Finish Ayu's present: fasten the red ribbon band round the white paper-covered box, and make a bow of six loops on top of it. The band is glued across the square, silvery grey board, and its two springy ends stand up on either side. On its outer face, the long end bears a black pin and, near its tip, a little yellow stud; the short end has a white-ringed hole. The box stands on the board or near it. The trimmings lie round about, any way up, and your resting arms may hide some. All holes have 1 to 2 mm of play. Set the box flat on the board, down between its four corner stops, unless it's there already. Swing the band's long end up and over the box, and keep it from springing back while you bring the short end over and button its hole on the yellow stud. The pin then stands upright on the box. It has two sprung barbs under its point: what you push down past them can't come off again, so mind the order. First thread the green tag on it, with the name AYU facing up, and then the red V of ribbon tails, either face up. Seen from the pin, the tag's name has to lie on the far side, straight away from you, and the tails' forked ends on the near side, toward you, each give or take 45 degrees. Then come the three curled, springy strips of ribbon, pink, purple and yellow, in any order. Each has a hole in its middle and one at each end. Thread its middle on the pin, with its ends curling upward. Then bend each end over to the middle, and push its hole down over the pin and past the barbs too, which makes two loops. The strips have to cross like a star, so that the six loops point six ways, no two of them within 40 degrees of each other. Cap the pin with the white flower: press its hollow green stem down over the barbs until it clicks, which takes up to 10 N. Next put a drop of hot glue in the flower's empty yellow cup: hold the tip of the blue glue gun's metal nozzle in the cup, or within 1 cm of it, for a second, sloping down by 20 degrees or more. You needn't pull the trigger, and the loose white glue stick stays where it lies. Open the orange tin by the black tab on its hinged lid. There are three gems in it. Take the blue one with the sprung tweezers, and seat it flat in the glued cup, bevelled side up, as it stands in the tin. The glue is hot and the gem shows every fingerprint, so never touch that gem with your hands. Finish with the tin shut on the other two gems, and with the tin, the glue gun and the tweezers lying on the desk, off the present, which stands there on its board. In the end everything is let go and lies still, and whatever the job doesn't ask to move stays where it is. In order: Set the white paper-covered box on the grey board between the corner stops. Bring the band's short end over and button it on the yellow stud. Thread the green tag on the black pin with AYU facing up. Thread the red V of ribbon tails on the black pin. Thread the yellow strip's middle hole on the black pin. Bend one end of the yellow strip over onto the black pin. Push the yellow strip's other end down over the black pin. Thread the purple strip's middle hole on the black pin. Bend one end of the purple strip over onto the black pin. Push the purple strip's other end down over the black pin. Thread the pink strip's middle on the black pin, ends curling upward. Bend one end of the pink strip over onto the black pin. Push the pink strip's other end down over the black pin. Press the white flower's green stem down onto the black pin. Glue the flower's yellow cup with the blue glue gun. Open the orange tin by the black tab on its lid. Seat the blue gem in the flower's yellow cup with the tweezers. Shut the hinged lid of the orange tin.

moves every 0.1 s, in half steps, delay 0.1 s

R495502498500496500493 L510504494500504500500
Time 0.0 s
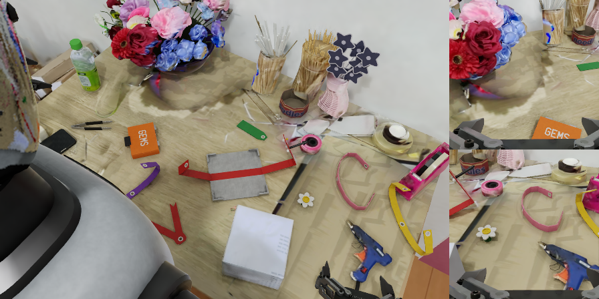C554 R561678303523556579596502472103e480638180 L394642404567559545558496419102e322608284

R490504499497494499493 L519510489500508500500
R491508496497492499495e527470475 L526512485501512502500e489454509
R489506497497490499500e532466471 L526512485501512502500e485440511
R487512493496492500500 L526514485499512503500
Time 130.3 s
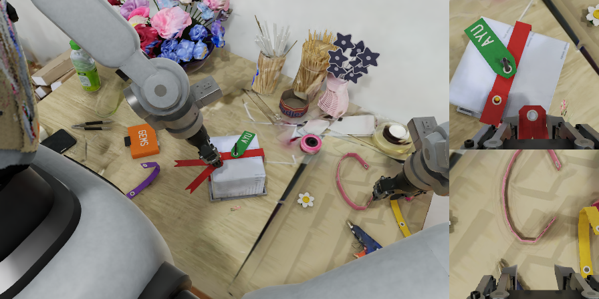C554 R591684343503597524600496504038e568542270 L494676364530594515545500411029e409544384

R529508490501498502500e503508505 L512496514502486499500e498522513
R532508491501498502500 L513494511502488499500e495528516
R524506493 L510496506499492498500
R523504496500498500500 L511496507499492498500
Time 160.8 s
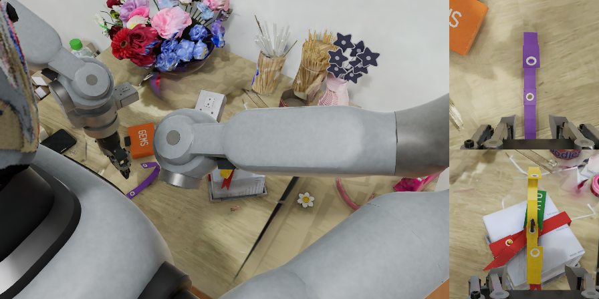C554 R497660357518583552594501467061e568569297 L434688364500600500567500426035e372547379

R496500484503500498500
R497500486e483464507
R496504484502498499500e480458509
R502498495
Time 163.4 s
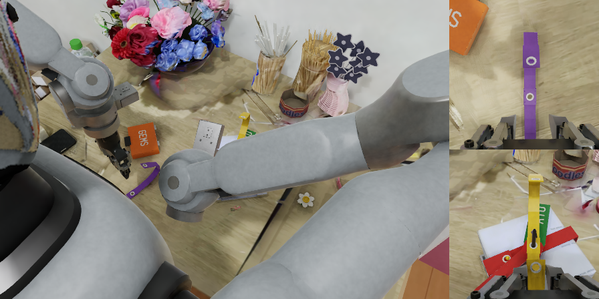C554 R500671365519578559595500469019e562569305 L434688364500600500567500426035e372547379

R518498547474504510490
R513496534485504506490
R510500529487502505490e510526494
R506510519481500506490e511536496
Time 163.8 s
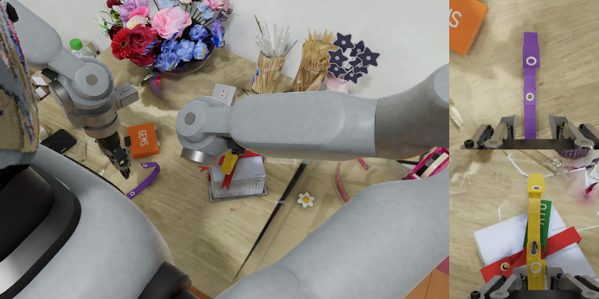C554 R502672371515588546595500469019e566570301 L434688364500600500567500426035e372547379

R508510523482502508490
R507504517489502504490
R505504513492502502490e505528502
R502508508489500504490e505536504
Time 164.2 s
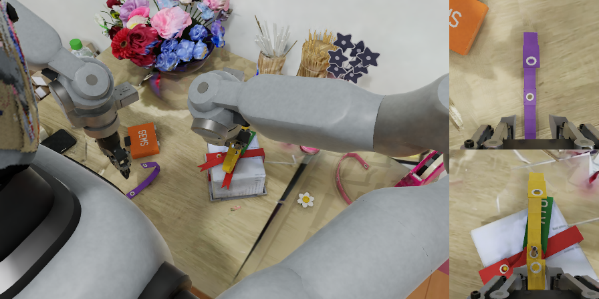C554 R503673374513592536595499468019e567574301 L434688364500600500567500426035e372547379

R501510511488502507490
R505508513489502504490
R504508511488500502490
R502506508492500502490e500532504
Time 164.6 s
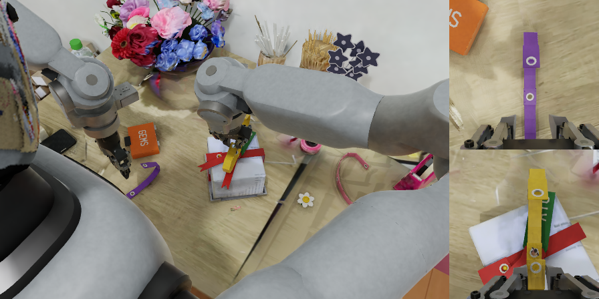C554 R503676375509596527595500468019e567579302 L434688364500600500567500426035e372547379

R501502506e504530500
hold
hold
hold
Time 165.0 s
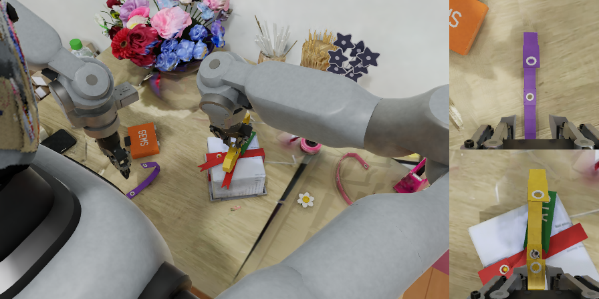C554 R503676376509596526595500468019e567581302 L434688364500600500567500426035e372547379

hold
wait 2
R503498505
R505496509
R506496510
